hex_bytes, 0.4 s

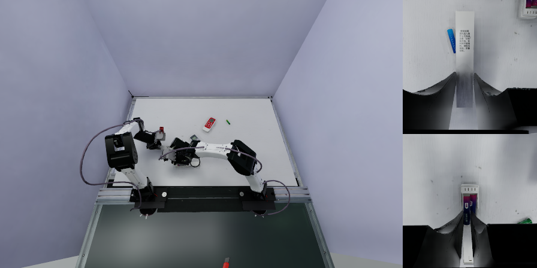R -115 921 345, -49 87 -2, -5 0 100, 9. L -255 899 454, 68 73 2, 4 0 -100, 26. Camera 957, 1 85 52, 100 -1 0

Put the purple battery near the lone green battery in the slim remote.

8177FD7FE8048097F6BD6800800800800800800FFF
